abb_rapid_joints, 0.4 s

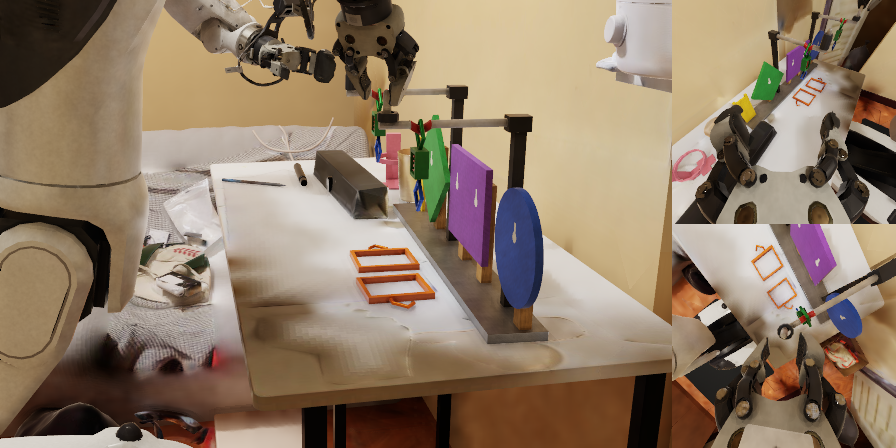R joints 18 -26 -8 -124 3 0 61, 373 -129 307, 24 44 -87, 87 -49 -1, 39. L joints 6 12 29 -95 49 -40 49, 323 399 273, 61 -76 -23, -78 -63 2, 99. Camera 215 -1115 445, 10 95 -29, 99 -10 0
T_ROB_R: MoveAbsJ [18.4,-26.1,-8.3,-123.6,3.5,-0.1,60.6], vmax, fine, tool0;
T_ROB_R: g_MoveTo 39.2;
T_ROB_L: MoveAbsJ [5.6,12.4,29.0,-95.0,49.3,-40.1,49.3], vmax, fine, tool0;
T_ROB_L: g_MoveTo 98.8;

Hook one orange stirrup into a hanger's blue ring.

T_ROB_R: MoveAbsJ [28.2,-32.7,-0.8,-115.0,23.6,7.6,76.5], vmax, fine, tool0;
T_ROB_R: g_MoveTo 24.0;
T_ROB_L: g_MoveTo 100.2;
